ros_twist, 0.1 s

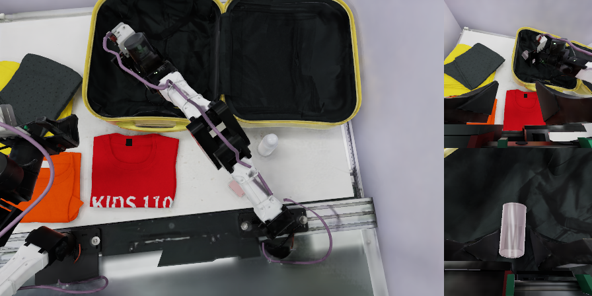R 536 66 36, 63 52 -58, 64 -77 1, 68. L 294 207 254, 96 -7 -28, -1 -97 23, 91. Camera 66 -159 885, 20 -2 -98, -10 -100 0

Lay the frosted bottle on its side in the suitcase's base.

right_twist: {linear: {x: -0.076, y: -0.086, z: 0.056}, angular: {x: -0.44, y: 0.01, z: 0.37}}
right_gripper: {position: 0.068}
left_twist: {linear: {x: 0.000, y: 0.000, z: 0.000}, angular: {x: 0.00, y: 0.00, z: 0.00}}
left_gripper: {position: 0.091}
